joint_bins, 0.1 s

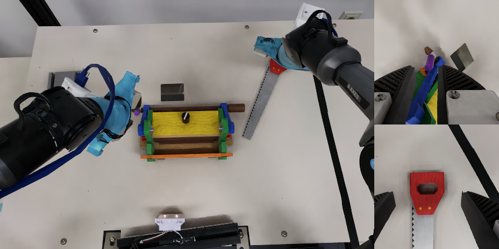R joints 6 113 -78 -27 37 52, 480 -294 51, 46 -22 -86, -44 -90 0, 84. L joints -38 92 -61 12 41 -101, 325 81 95, 41 -14 -90, 76 -50 42, 27. Camera 105 -31 619, 34 -1 -94, -3 -100 0

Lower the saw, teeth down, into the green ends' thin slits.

128 128 128 128 128 128 226 128 128 128 128 128 128 75
